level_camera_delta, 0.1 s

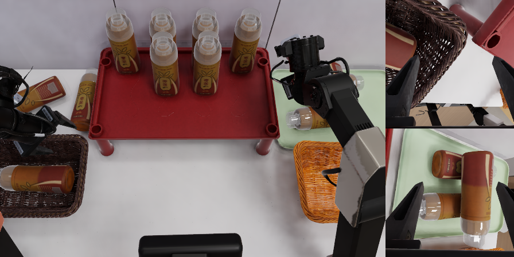R 283 672 494, 31 67 67, 85 -51 12, 79. L -295 704 338, 36 91 22, 70 -41 58, 78. Camera 862, 1 89 46, 100 -1 0

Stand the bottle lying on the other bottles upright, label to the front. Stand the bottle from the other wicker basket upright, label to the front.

R549530502489513484501 L449520456469461497501
